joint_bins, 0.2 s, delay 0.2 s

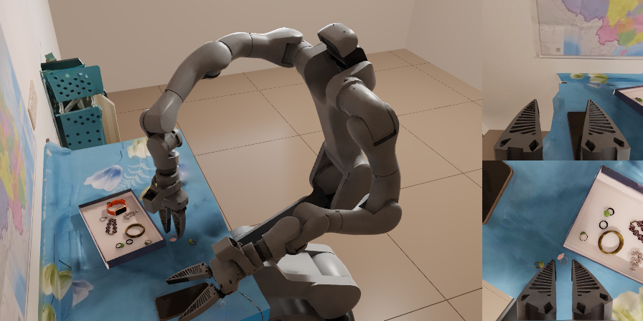R joints 33 6 -133 -53 147 -66 -15, 364 13 27, 0 -1 -100, 61 -79 0, 41. L joints 91 5 -17 -136 -7 48 -12, 423 336 95, 93 0 -38, 0 -100 0, 119. Base. Camera 525 1131 1060, -27 -78 -56, -95 33 0

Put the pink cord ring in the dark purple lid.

127 129 128 129 128 128 129 90 128 128 128 128 128 128 128 253 128 128 128
